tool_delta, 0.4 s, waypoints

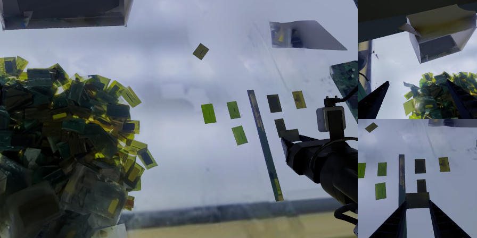R 435 790 227, -11 78 61, 98 0 18, 39. L -169 620 264, 9 55 83, 99 3 -12, 103. Camera 847, 23 93 30, 97 -24 0

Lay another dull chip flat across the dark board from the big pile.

R456515513503500497494
